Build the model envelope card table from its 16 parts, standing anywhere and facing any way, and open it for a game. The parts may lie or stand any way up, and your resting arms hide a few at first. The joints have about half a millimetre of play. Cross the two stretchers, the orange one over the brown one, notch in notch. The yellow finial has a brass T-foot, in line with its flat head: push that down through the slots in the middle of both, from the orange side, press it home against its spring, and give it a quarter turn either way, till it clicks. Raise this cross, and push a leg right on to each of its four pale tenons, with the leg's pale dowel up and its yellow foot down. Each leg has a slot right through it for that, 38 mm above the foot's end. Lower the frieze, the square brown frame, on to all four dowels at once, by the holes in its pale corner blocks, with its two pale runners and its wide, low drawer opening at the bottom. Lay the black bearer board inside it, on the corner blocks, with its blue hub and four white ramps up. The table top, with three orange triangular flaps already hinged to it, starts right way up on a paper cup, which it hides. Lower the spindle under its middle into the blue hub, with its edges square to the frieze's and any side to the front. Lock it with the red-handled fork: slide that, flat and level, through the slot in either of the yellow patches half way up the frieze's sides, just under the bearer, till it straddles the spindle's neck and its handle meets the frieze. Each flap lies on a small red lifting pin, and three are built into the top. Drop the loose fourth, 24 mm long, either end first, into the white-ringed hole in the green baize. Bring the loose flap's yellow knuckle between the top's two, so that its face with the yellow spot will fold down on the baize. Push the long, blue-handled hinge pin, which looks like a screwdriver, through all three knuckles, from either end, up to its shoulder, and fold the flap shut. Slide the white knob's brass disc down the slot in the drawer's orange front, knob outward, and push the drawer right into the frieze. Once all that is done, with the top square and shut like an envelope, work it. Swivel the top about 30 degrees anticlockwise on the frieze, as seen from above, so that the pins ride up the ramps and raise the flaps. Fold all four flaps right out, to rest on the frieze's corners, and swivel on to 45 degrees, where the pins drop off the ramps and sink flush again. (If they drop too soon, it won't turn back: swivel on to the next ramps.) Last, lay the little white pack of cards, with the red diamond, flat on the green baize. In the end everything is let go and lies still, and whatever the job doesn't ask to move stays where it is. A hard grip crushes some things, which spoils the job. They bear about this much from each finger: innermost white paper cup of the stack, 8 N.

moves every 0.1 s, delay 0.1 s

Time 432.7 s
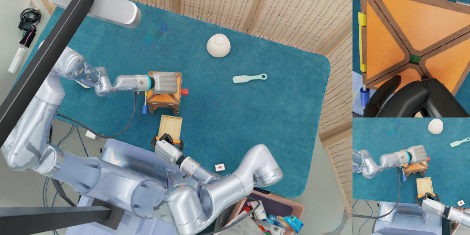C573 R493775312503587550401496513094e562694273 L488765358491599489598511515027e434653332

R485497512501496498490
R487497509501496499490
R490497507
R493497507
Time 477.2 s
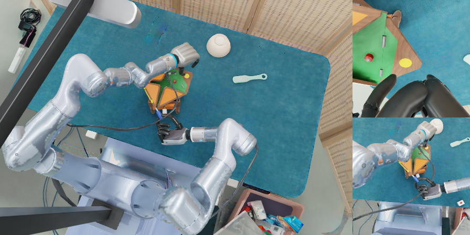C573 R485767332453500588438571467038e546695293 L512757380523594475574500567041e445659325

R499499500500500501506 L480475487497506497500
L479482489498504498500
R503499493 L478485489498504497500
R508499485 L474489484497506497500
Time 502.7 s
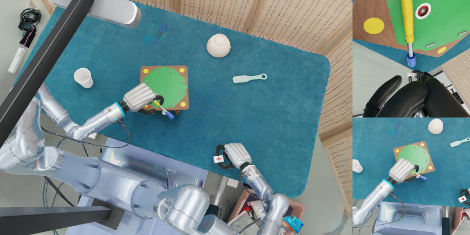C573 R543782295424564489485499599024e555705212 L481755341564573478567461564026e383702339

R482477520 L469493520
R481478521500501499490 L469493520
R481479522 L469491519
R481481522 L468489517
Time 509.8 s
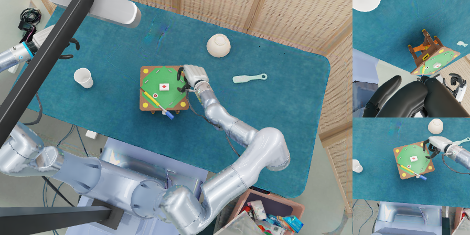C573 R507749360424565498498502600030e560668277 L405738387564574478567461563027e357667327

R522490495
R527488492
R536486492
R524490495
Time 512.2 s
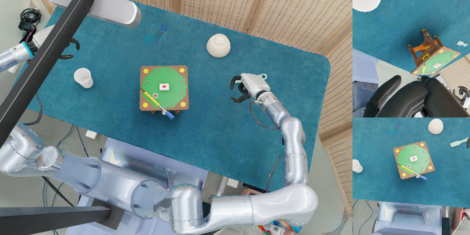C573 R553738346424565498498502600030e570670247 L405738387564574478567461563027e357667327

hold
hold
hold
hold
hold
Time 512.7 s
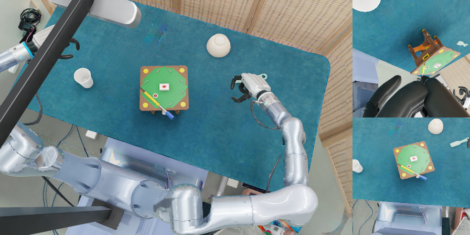C573 R553737346424565498498501600030e570670247 L405738387564574478567461563027e357667327

hold
hold
hold
hold
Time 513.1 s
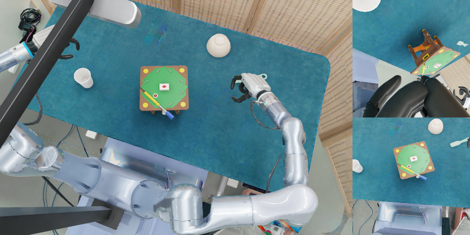C573 R553737346424565498498501600031e570670247 L405738387564574478567461563027e357667327

hold
hold
hold
hold
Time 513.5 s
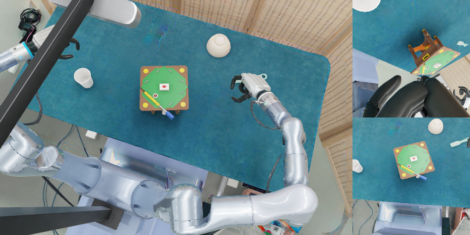C573 R553737346424565498498501600031e570670247 L405738387564574478567461563027e357667327

hold
hold
hold
hold
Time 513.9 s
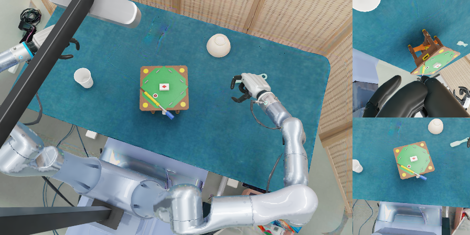C573 R553737346424565498498501600031e570670247 L405738387564574478567461563027e357667327

done
